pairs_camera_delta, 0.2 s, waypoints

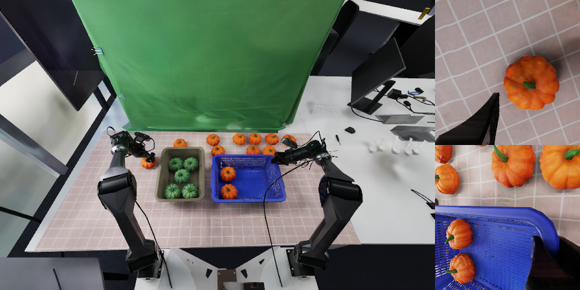R 305 87 912, -54 31 78, 83 33 44, 18. L -387 64 919, 7 41 91, 93 31 -21, 97. Camera 852, 3 -62 -78

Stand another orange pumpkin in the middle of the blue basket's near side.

R: position x=+0 y=+0 z=+0 rotation rx=+0.1 ry=+0.0 rz=+0.1 grip=-5 | L: position x=-1 y=-2 z=+0 rotation rx=+0.4 ry=+0.0 rz=+0.0 grip=+1
